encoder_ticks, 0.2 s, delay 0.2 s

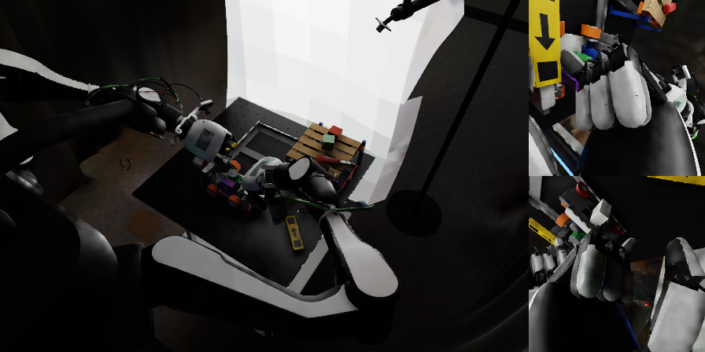R joints -14 -44 45 -133 36 43, 322 -144 90, -39 -1 -92, -38 -91 17, 39, tips 36 103 71, 37 39 76, 23 74 6, 39 72 -7, 54 70 -19. L joints 27 -56 58 91 -34 28, 415 79 76, 0 -3 -100, 1 -100 3, 24, tips 36 -98 73, 36 -48 76, 19 -74 13, 34 -73 -1, 49 -73 -14. Camera -164 -429 899, 55 34 -77, 53 -85 0
1894,1553,2561,532,2460,2534,39,36,103,71,37,39,76,23,74,6,39,72,-7,54,70,-19,2351,1411,2706,3082,1663,2371,24,36,-98,73,36,-48,76,19,-74,13,34,-73,-1,49,-73,-14

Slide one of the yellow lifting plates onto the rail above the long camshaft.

1894,1553,2561,532,2460,2534,45,36,103,71,37,40,76,23,74,6,39,72,-7,54,70,-19,2358,1427,2679,3070,1675,2388,0,36,-99,73,36,-48,76,19,-74,13,34,-73,-1,48,-73,-14
